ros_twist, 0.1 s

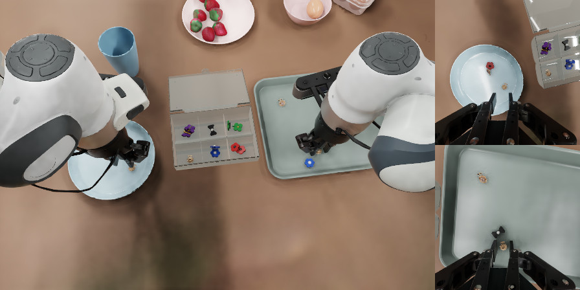R 359 -176 16, 0 0 -100, 15 -99 0, 27. L 363 236 79, 0 0 -100, -24 -97 0, 28. Camera 110 74 750, 36 -4 -93, -13 -99 -1

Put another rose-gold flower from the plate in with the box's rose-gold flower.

right_twist: {linear: {x: 0.000, y: 0.000, z: 0.000}, angular: {x: 0.00, y: 0.00, z: 0.00}}
right_gripper: {position: 0.028}
left_twist: {linear: {x: 0.004, y: -0.001, z: -0.077}, angular: {x: 0.00, y: 0.00, z: 0.00}}
left_gripper: {position: 0.029}
